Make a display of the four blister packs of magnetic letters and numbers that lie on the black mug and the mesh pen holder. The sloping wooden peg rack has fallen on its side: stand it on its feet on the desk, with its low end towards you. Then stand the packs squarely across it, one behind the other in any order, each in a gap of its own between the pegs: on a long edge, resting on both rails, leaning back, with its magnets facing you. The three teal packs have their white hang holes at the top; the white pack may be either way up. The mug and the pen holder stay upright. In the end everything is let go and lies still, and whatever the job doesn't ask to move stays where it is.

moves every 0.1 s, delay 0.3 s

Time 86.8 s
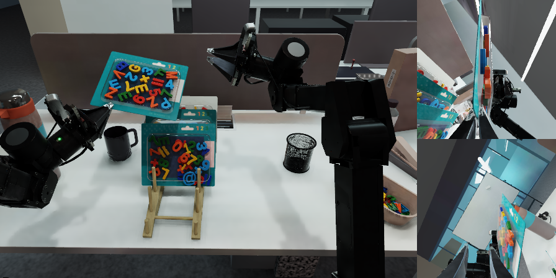C534 R505552420403478511487586550022 L450574396559468574514413452003

hold
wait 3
R494511508500500501507
R488523515500500501507
R490520512
R488517511
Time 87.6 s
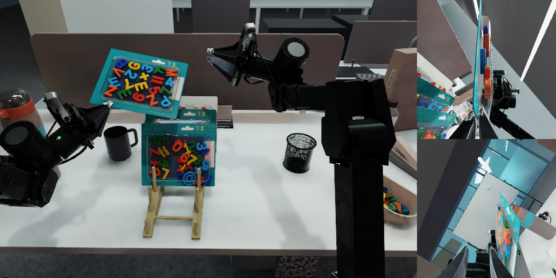C534 R505552421403478511486585550024 L450573396559467574514414451003

R487513511502502501500
R487514509
R487506504
R487495501
R486492500
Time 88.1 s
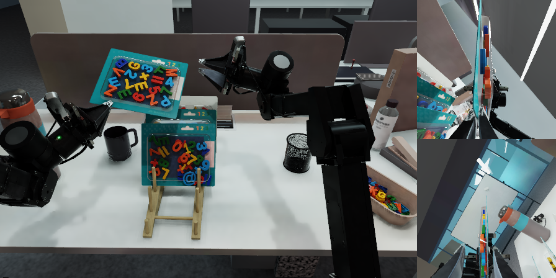C534 R498563427403478512486586549028 L450573396559467574514414451003

R486496500
R490498501
R492499502
R493499501
R492499500
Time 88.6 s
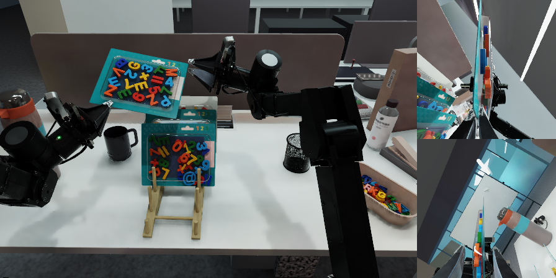C534 R492561427403477512486586549028 L450573396559467574514414451003

R494499500
R495499501
R495499501
R496500500
R497500499
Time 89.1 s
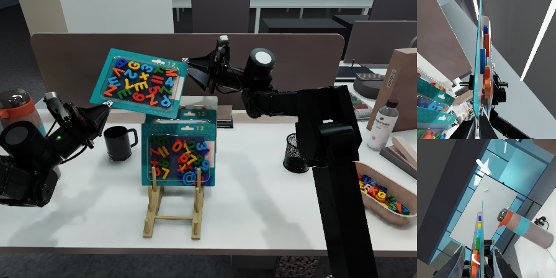C534 R489560427403477513486586549028 L450573396559467574514414451003

R499500500501500500472
R500500500501500500472
R500500499500499500485
hold
hold
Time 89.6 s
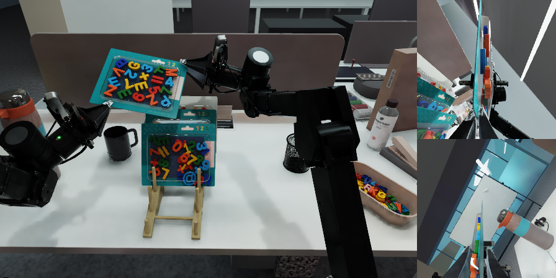C534 R488560428403477513487586549002 L450573396559467574514414451003

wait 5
L501501500500500500520
L500501500500500500520
L500501500499500500515
L501502500
L501503501
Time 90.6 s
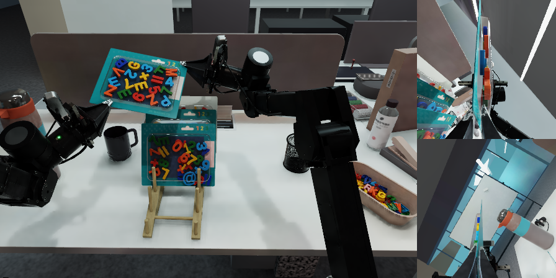C534 R488560427403478512486586549002 L450572396559466573514415450020

R501498502 L500504501
R501498502 L500503501
R500498502 L495509488
R501498502 L489515476
R501499502 L491510479
R505502495505502499498 L495499475
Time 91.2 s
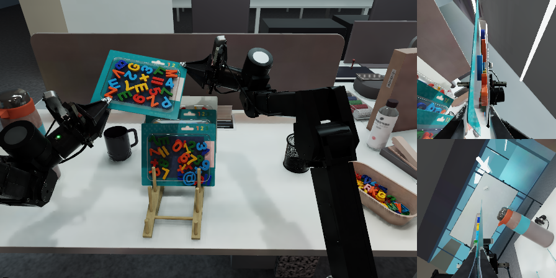C534 R488561427403478511486586550002 L449573395559467574514414451022

R510504489510502497498 L495497467
R512503485512502496498 L495498465
R514500480516501495498 L496500465
R515502478517501494498 L496501464
R513504480516500494498 L496501468
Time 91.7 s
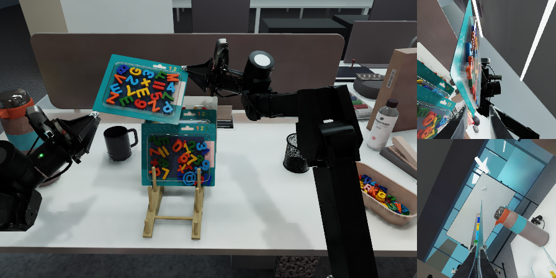C534 R490563425403480512489583555002 L445575381559466574515415450022

R515506478517500494498 L498503484
R518509474519501493498 L500505496
R521511470521501493498 L501504500
R522511470522501493498 L501502499
R518520474520500494498
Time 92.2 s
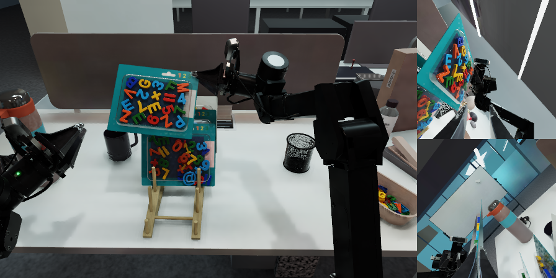C534 R497565415402485510497567574002 L444574370559466574514415450022

R515529477517500494498
R509524484511499496498
R505525490507499498498
R502530493504499499498
R500533492
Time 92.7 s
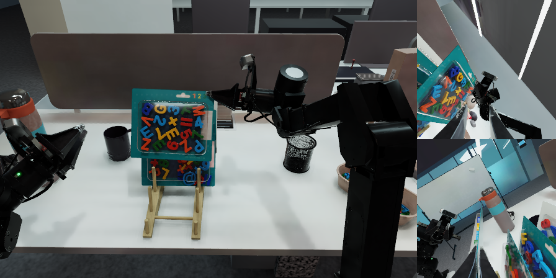C534 R506574405401491509504547588002 L444575370559467574514414450022

R500531492
R500524491
R499523491
R499524491
R499523492
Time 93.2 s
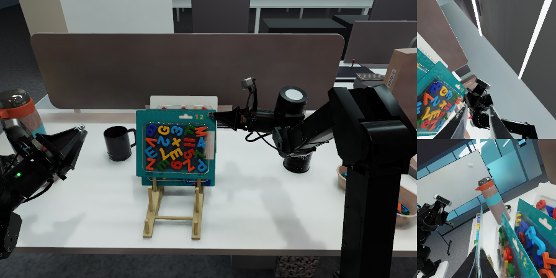C534 R506586402401491510505544590002 L444575370559467574514414450022

R500515494
R500513494
R499514493
R499515493
R499512494
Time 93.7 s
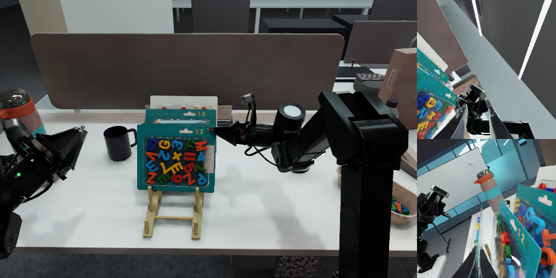C534 R506593400401491509505543590002 L444575370559467574514414450022

R500510495
R500510495
R499511495
R499511495
R500509496
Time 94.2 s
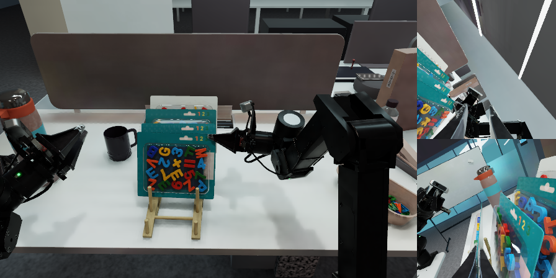C534 R506598398401491509504543590002 L444575370559467574514414450022

R500506497500499500515
R500504497500499500515
R500504497499499500511
R500504497
R500505497
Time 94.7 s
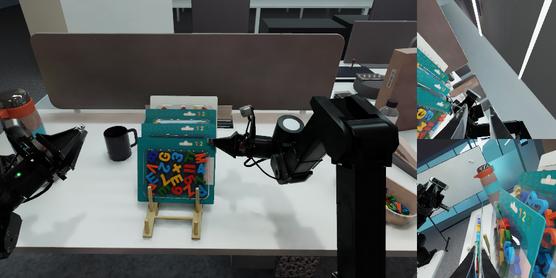C534 R506599398401491509504542591015 L444575370559467574514414450022

R500504497
R500503497
R500502498
R500501498
hold
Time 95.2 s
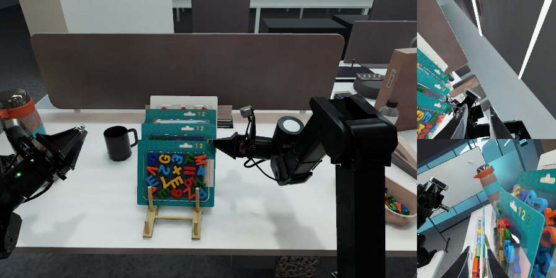C534 R506600397401491509504543590016 L444575370559467574514414450022

hold
hold
hold
R513501500500503500500
R526501499500506500500
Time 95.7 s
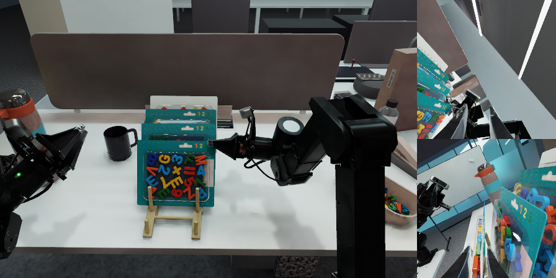C534 R506600397401491508504543590016 L444575370559467574514414450022

R529500493501509500512
R523499487502511500512
R516500487502510500507
R510498495503508501500
R507498497503507501522
R507498495502508500522
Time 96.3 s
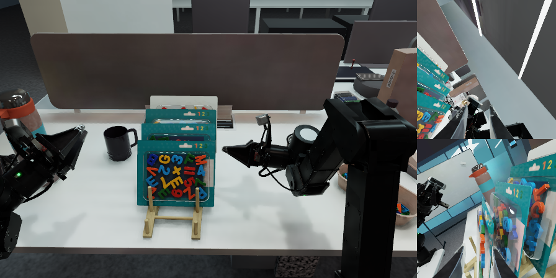C534 R516603392402492519513546588028 L444575370559467574514414450022

R507498494502507500513
R506499496502506500500
R506500497502506500500
R505498497502506500500
R505498498502506500500
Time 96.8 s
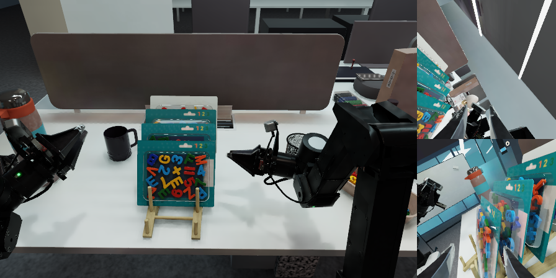C534 R518603388404492526520545587050 L444575370559467574514414450022

R505499498502506500500
R504499500502504500500
R503498502502503501500
R502497503502502501500
R501498503
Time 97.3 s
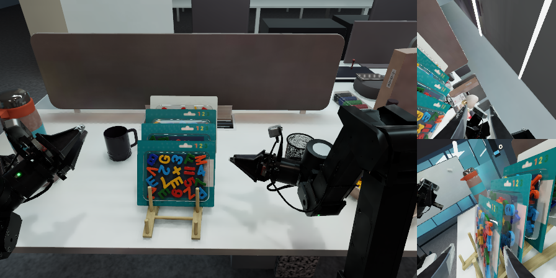C534 R520604385405493532525545586050 L444575370559467574514414450022

R501499503
R502499503
R501499502
hold
hold
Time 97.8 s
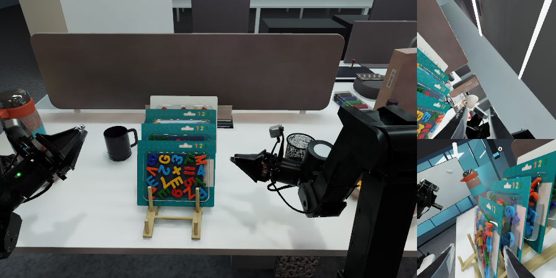C534 R520603386406492532526543586050 L444575370559467574514414450022

hold
hold
hold
hold
hold
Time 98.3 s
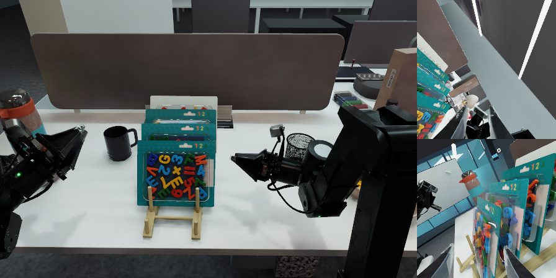C534 R521603386406491533527543586050 L444575370559467574514414450022

hold
hold
hold
hold
hold
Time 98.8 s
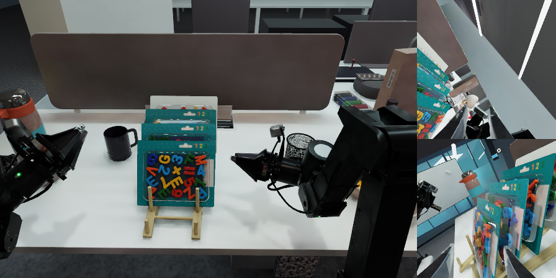C534 R521603386406491533527543586050 L444575370559467574514414450022

hold
hold
hold
hold
hold
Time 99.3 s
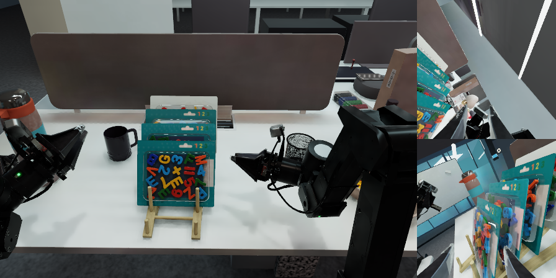C534 R521603386406491533527543586050 L444575370559467574514414450022

done
